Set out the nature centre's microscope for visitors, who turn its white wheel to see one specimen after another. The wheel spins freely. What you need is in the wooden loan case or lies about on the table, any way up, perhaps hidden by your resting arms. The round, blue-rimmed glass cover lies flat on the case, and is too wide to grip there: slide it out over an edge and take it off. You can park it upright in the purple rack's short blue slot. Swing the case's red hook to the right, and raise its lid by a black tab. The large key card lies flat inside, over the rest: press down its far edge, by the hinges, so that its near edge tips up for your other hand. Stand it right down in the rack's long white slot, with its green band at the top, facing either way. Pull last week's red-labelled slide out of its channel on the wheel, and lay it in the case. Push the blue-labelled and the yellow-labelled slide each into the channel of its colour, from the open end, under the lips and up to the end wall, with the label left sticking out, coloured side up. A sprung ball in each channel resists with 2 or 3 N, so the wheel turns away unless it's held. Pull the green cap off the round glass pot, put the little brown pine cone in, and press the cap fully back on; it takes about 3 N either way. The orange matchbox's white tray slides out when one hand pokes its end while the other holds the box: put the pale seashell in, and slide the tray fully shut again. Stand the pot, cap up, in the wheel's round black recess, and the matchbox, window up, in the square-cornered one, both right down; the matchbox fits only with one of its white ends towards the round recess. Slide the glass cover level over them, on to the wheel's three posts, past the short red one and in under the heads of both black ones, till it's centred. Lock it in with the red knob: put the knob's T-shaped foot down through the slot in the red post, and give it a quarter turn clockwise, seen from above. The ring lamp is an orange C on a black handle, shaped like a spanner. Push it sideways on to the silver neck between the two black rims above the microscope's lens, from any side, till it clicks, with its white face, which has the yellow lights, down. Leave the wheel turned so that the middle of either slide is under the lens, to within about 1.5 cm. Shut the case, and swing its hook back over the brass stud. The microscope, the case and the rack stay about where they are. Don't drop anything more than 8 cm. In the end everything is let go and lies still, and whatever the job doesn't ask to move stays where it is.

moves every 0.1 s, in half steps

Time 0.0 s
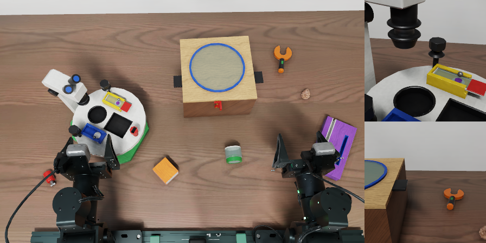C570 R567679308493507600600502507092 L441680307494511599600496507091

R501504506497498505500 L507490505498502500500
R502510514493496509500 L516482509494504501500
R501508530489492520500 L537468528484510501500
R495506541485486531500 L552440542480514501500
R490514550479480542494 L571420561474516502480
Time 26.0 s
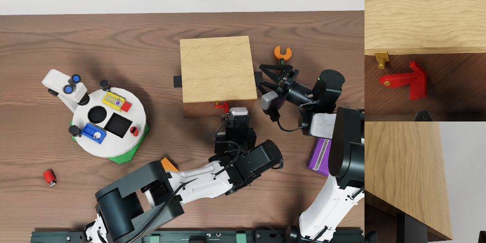C570 R550697359420514559504404528059 L529700327495542591600501505000

R502486512499502506500 L496498501
R497454517501492516490 L496498501
R491430520500484524490 L496498501
R488422522485484533488 L496498501
R487416529472488537492
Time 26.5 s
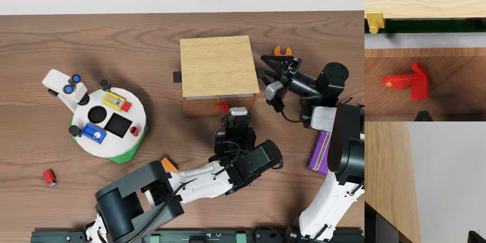C570 R550687363416504554514405527044 L529700327495541591600501506000

R487420533459492535492
R486426535455494534495
R482440536452494531494
R478446536454492528500
R478448536456490526500
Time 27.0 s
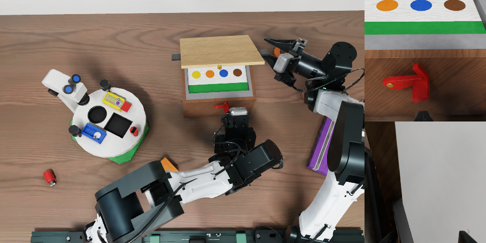C570 R550677371414502551530421554035 L529700327494541591600501506000

R476454537456488526500
R476462535454486526500
R475466533452484527500
R473468533452484527500
R474470535452486527500
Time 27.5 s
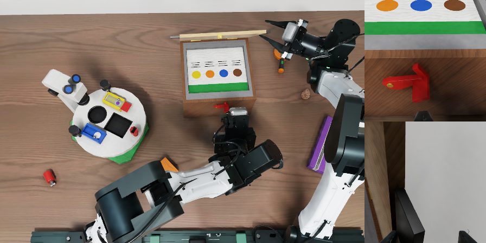C570 R550671380411501546538445575035 L529700327494541591600501506000

R474470537450488525495
R472472539448492525495
R473472543451494525500
R473476545451496525500
R473482545450496525500
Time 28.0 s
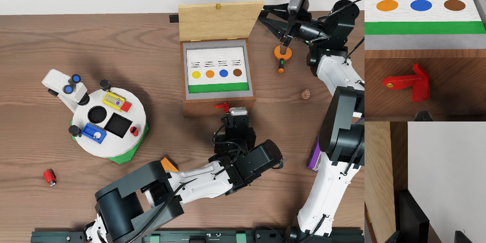C570 R549668389410501543542478588031 L529700327494541591600501506000

R473486545448496525500
R474490547448496525500
R474494549447498523500
R474498549447498523500
R476500549449498523500
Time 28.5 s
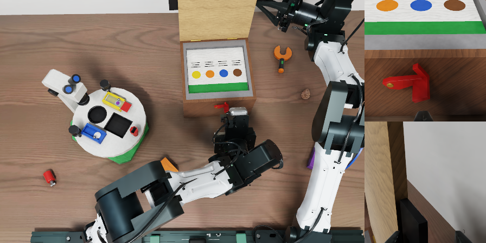C570 R548667399409501542541513590031 L529700327494541591600501506000

R475500533463500519500
R479502520474500513500
R504504513485502507500
R535504512492506503500
R550508510494506501500
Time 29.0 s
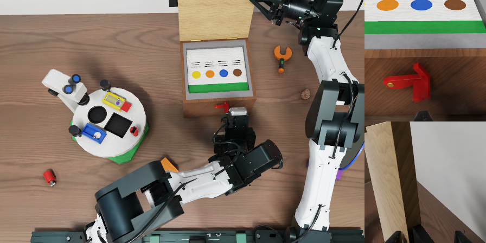C570 R544666401408500538537527589031 L529700327494541591600501506000

R565510511496506501500
R569510510
R564512509
R548512506
R536510506
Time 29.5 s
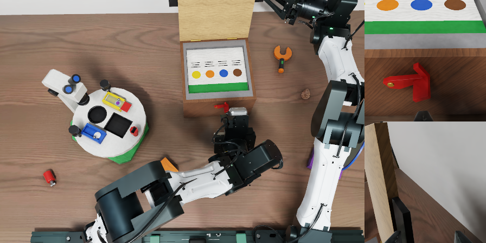C570 R552666402408500540538527588031 L529700327494541591600501506000

R525508506
R521508504
R521508504
R521508506
R521508506
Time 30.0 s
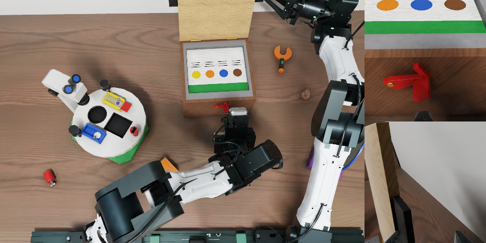C570 R553666402408500539537527589031 L529700327494541591600501506000

R521508506
R519508507
R511506504
R503504504
hold
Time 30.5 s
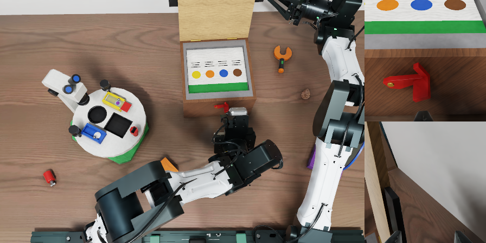C570 R556668402409500540539528588031 L529700327494541591600501506000

hold
R501494492496502501500 L503478520498504498500
R503490481492506501500 L505456542494508499500
R513478455485514507500 L504436568485518505500
R519450434481524509500 L500422595479524508500
R524412417478534512500 L495432614471532511500
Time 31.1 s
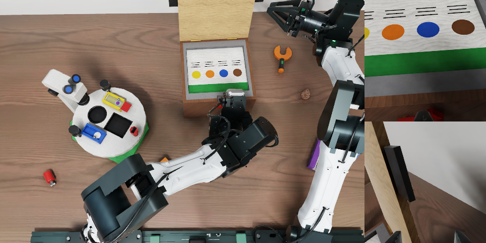C570 R556674397410503544541541582031 L526694335495547588600506502000

R523394409476544514500 L492452621464540512500
R503410412474548517504 L485472624461546511500
R488438419469550522500 L483482627460550505500
R480470430464552527505 L481508625460552501500
R471486436462554529500 L476534622459554499500
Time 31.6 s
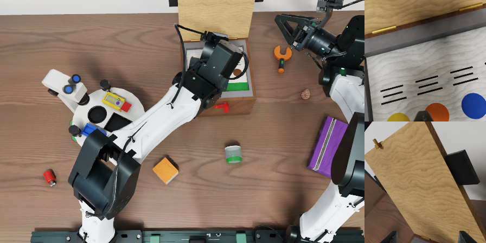C570 R556662378428507569556563553036 L513684363507570572598510481000

R459494436463556533500 L482546605462552494500
R459496436465560534500 L487544590468548491500
R456506434466564536505 L505534554478542490500
R458516434464566539505 L519526527486534490500
R457528428464568541505 L524520510491524493500
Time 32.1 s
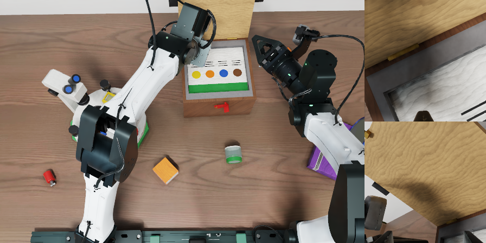C570 R542667364450516585553583516041 L506689375520581555592504462000

R461538426463568543500 L522516510495516495500
R464544421463570545500 L518516511497512494500
R470546418465572547500 L514520512497508496500
R475546411467572546500 L514520512497506496500
R477546404470572548500 L512520512497506496500
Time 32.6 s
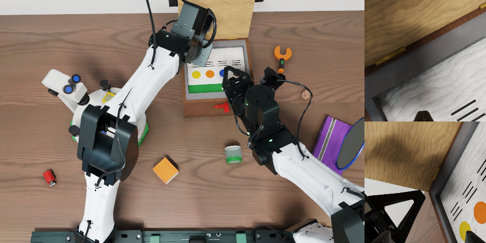C570 R525679347474534590531591474043 L508690375523581553590502457000

R491536412477564545500 L510518510
R501524425486558539500 L507508507
R515510447493546532500 L503498508
R516502461498534525500 L501494506
R520494476503524516500 L499496504
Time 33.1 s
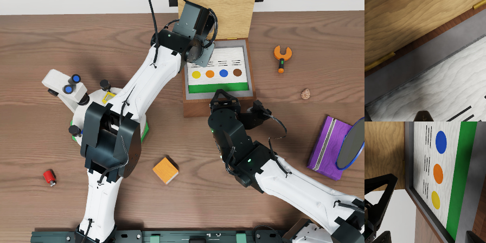C570 R521685336491543590506590458043 L510691376526582552589500455000

R517492483506516509500 L496500503
R516490487505510505500 L496502503
R512492488504506501500 L496502503
R510492486 L496502503
R510492486
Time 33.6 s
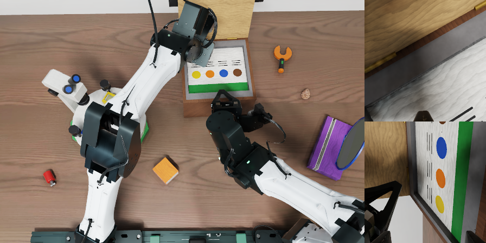C570 R522684335494541591501591459043 L510691376526582552589500455000

R508496488
R507500493
R503502495
hold
hold
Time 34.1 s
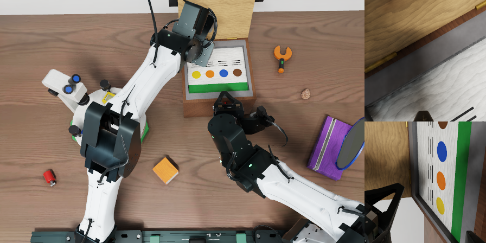C570 R523684334495540591501591460043 L510691376526582552589500455000

hold
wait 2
R496498513500500502500 L497518496498500502500
R494494525 L495536493494500503500
R494500536 L495554495492500503500
R489502544 L495572497490500504500
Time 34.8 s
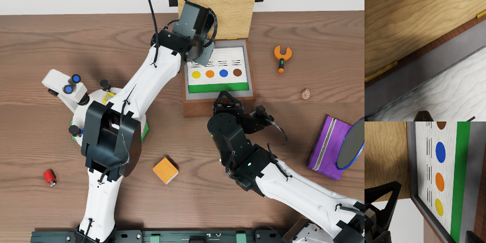C570 R523685335496541591501591459043 L510692378527580554589500455000

R490504550 L495580495490500504500
R490504550 L494578491489500504500
R490504548 L495566485490500504500
R489502544 L495556485492500503500
R491502528 L495550483490500504500
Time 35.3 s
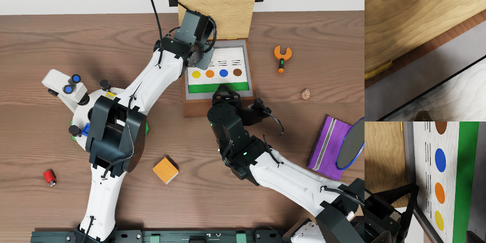C570 R523688341496541591501591459043 L511701380526580554590500456000

R492504514 L495548481490500504500
R493502509 L496536489494500503500
R495506509 L499522494496500501500
R497508509 L498522490
R497508509 L498522490494500503500
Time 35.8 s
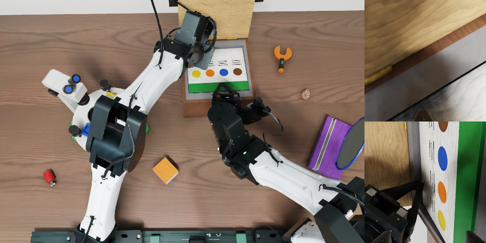C570 R522687342495540592500592460043 L511701380527580554590500456000

R497508507 L498524490494500503500
R497508507 L498522490494500503500
R497508507 L498522490494500503500
R499506506 L498522490
R501500506 L498520490
R501496504 L498518490
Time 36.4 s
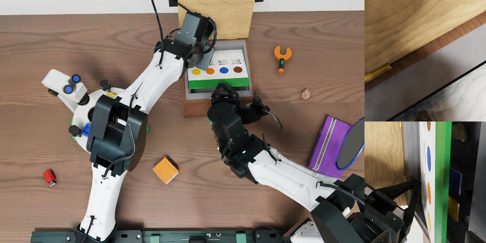C570 R522689342495541591501591459043 L511702380526580554590500456000

R499496504 L498514490
R498496502 L498512490
R498496502 L499510492
R498494502 L499506494
R498494502 L499502496
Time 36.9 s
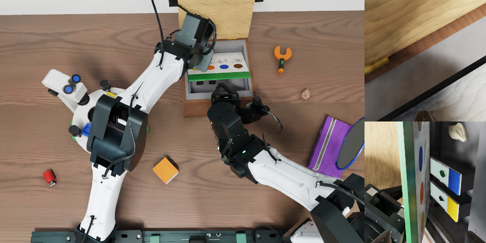C570 R522689342494541591501591459043 L511704380526581553590500456000

R498494502 L499502496
R498494502 L499502496
R500496502
hold
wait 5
R501494506498500498500
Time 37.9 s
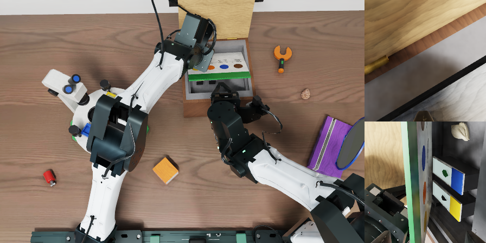C570 R522688343495541591501591459043 L511704380526581553590500456000

R500490512496500499500
R500486522491498497500
R497486529487498498500
R495498531492498499500
R491508530
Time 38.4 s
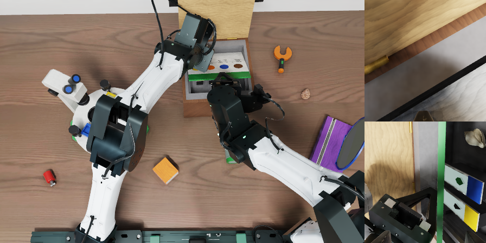C570 R522685348496545589501589455043 L511704380526581553590500456000

R492524524
R494526523
R493520519498496500492
R495518517498496500492
R494514511498496498494
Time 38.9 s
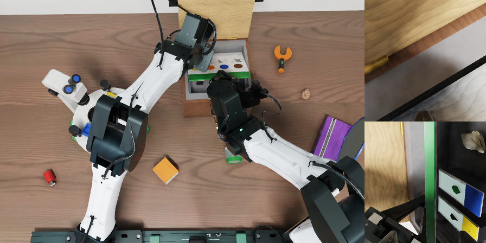C570 R522689353496546589501589454035 L511704380526581553590500456000

R493510507
R494506503
R496504501
R496504501
R496504501
R496504501
R496504501
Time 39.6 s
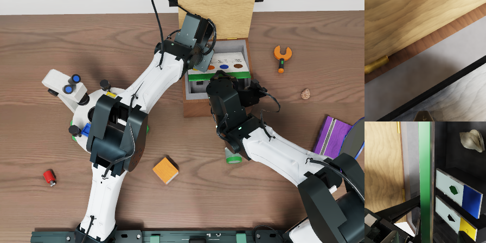C570 R522690353495547588502588453034 L511704380526581553590500456000

hold
hold
hold
hold
R500500500502500502466
R500500500500500500466
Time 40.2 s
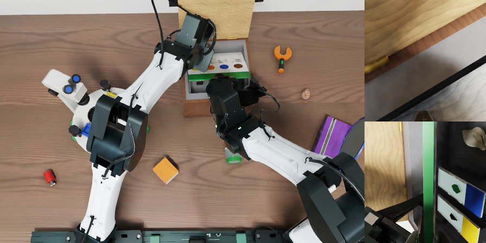C570 R521690354495546589502589454011 L511704380526581553590500456000

R502504498500500500490
R504498499
R504498499
R504498497
R504498499
R504498499
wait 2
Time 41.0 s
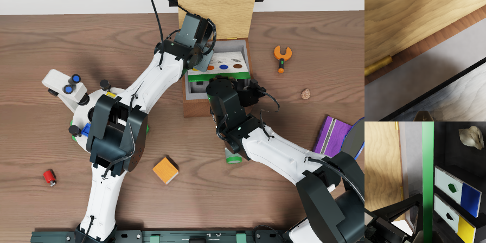C570 R521691353494546588503589454004 L510704380525581554590501456000

hold
hold
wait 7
L503460508506500497500
L506422513511500494500
L506386513511500494500
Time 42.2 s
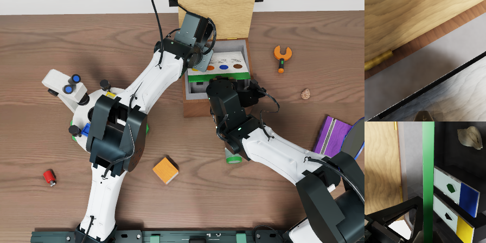C570 R521691353494546588503589454004 L509703378524583551590501456000

R502496500 L505354515515500493500
R497480496 L510350523519500493500
R490470490502498502498 L516354534523500490500
R491448483 L514382532521498490500
R492434479 L509420527517498493500
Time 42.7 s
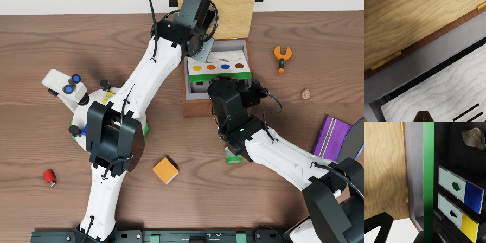C570 R522688351494547588502588453004 L509689376523585547590500455000

R497424480 L506452523513498496500
R497416484 L508458525515498495500
R519420495500494498498 L511454531517498493500
R541428503493488493498 L509454531517498493500
R561428502482472487498 L509454531519498493500
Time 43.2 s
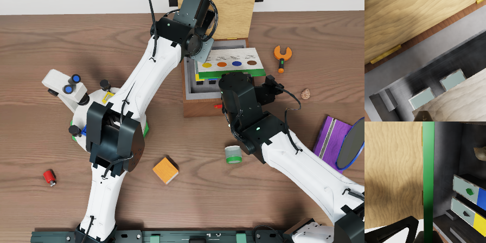C570 R530676348498552586505586449004 L509688376523586546590500455000

R570426496475458482498 L511454531519498493500
R569422478468446481498 L508460525515498495500
R565420466468436481498 L503470516510498496500
R563438451464430480498 L500482512506498499500
R562452445462428480498 L499496506
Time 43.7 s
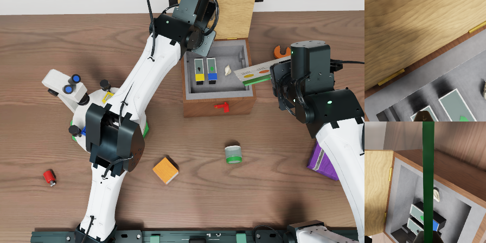C570 R556666339494577564529562427004 L510682379526581552590500455000

R562466437462424480498
R568474437462424482498 L498506500
R573500439462424480498 L498508500
R578512444464426480498 L498508500
R577530452464428482498 L498508500
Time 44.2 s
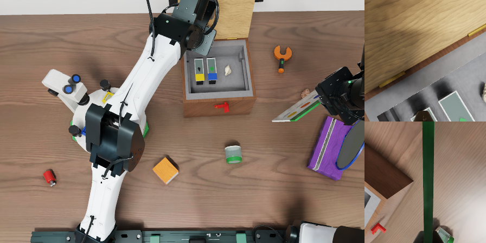C570 R578664322492595531560530425004 L510682379526581552590500456000

R578542460466432481498 L498506500
R577568466465434484498 L498504500
R580586468461438484498
R573592477461446486498
R564598483461452488498
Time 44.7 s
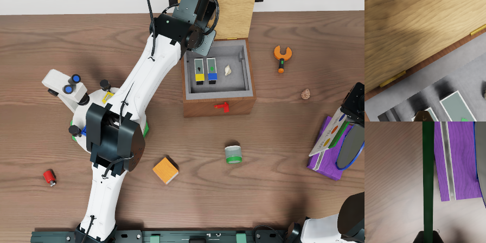C570 R597676315499600507582504444004 L510683379525581552590500456000

R539584493475464494498
R515568495484476501498
R497550494489484506498
R489540496491490508498
R487532496492494510498
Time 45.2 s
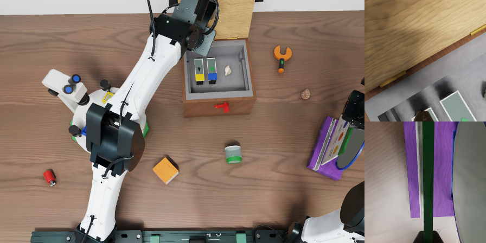C570 R603685315505600501588496453004 L510683379525581552590500456000

R485526496492494510498
R486520498492496512498
R484520499492496512498
R484520499494496511498
R484520499494496511498
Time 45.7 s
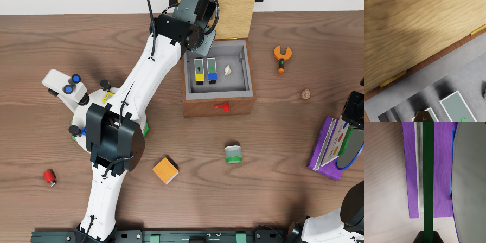C570 R603686315505600500589496454004 L510683379525581552590500456000

R484518499494496511498
R486514498495498509498
R490508500497498507498
R492502499
R494500499
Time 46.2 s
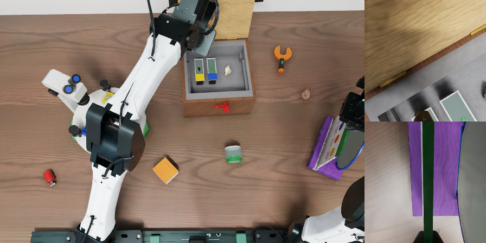C570 R601688315501600498589498455004 L510683379525581552590500456000

hold
hold
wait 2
R498502502 L504498479498500500514
R493506505 L509494458498500500506
R493512505 L509486436496498501515
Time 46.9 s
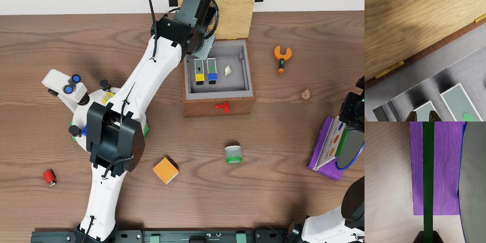C570 R601688315500600498589499455004 L509687378524583550590500456008

R494520501 L515452422502498498511
R496526503 L519420420509496494527
R497528505 L517412420511494494520
R497526505 L512424419509492494528
R497524505 L511440421508490497519
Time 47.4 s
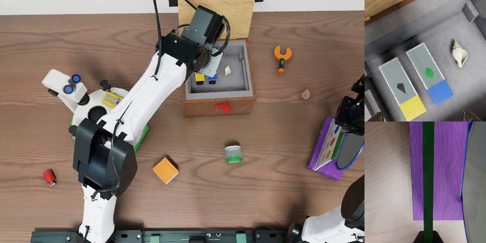C570 R601692314500600497589498455004 L513681361523584549591500458051

R501520504 L507450424506490497513
R502522502 L506452428506490497505
R503522504 L502452451508490497500
R503520504 L499454472507492495500
R503520504 L495464483506494497500
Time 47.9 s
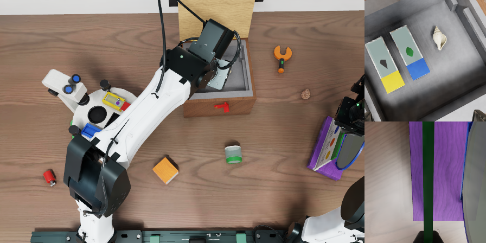C570 R600693314500600497589499455004 L516677352522583551592500461059

R501520504 L491472485504496497500
R501520504 L494472487
R503520504 L496470487
R503520504 L496472487
R503520504 L496470487
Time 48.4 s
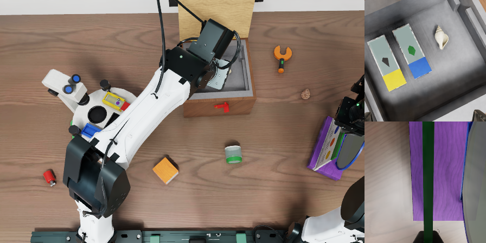C570 R600693314500600497589499455004 L515676352521583552593500463059

R501520504 L496476489
R501520504 L499484492
R503520504 L499500494
R503520504 L499508496
R503520504 L500506498
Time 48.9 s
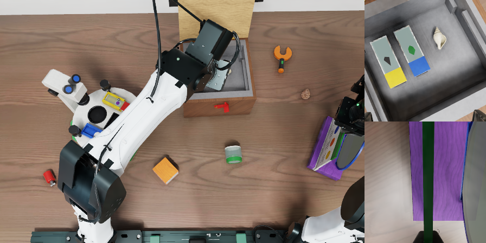C570 R600693314500600497589499455004 L515673350522582553593499463059

R503520504
R501520504
R501520504500502500514 L480494499502500500500
R503520504500502500506 L459488497504500499500
R504484510504502497516 L420472483511502496500
R507436515511502494511 L390456474519504495500
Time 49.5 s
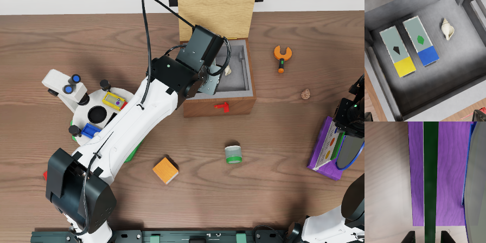C570 R601695314500600496589498455019 L507672347521581555593500464059

R506412521515502493507 L367452456521506494500
R504404524517500493500 L365456446523510494500
R466436524517494495500 L369474435521514494500
R430466530518488497500 L372488429519516495500
R386478544524482496500 L377498424521516492500
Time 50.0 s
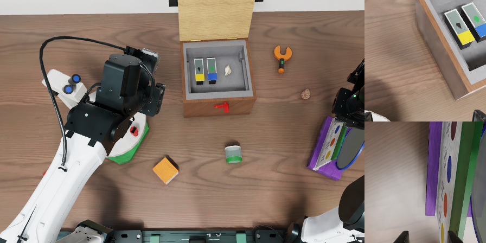C570 R594686319502600501592499461022 L475665334523570568594502466059

R365484554529480493500 L383502419523518492500
R354490562532480495506 L390512415523520492500
R354498562530482495506 L398516416525522490500
R358498559530484495506 L414524424527524489500
R362498558529486493500 L427528429529526489500
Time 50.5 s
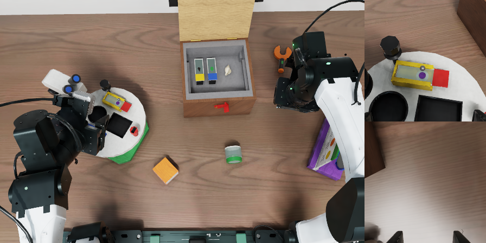C570 R561688333500597523598504483030 L445668316522557579596502472059

R363498566531486493505 L440538437530528487500
R364500572531486493500 L446542444532530484500
R370504571529486493500 L454544459538530483500
R372502573531486493500 L454542471546528486500
R392496567532488495500 L469532487547524490500
